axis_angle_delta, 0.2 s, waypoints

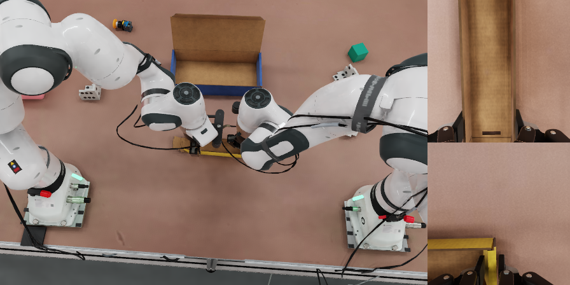R 173 -92 22, 0 -1 -100, -2 -100 1, 20. L 176 74 21, 0 -7 -100, -100 3 -1, 56. Camera -302 3 1166, 39 1 -92, 7 -100 2

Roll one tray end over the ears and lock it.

right position: 0.0 0.0 0.2; rotation: 0.68 0.52 0.52 0.4; gripper: 2.0
left gripper: 5.6
